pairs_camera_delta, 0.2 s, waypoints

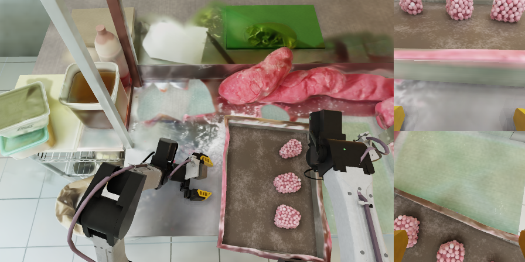R 371 93 662, 61 21 76, 27 85 -45, 94. L 40 161 843, 93 23 28, -8 88 -47, 93. Camera 851, -1 -45 -89

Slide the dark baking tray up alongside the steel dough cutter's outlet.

R: position x=+0 y=+0 z=+0 grip=+1 | L: position x=+24 y=-4 z=+2 rotation rx=-0.1 ry=+0.2 rz=+0.4 grip=+1
